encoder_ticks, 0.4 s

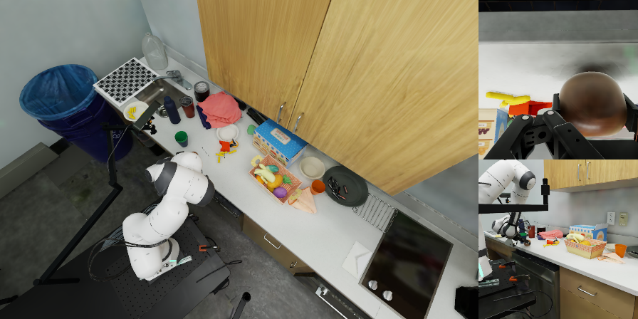R joints -12 44 57 -141 -138 113 140, 436 363 31, 80 15 -58, -18 98 0, 61. Camera 222 -325 1277, 30 35 -89, 77 -64 1
1907,2550,2693,440,479,3337,3636,61

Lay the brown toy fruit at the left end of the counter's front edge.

1921,2581,2691,469,467,3340,3626,21
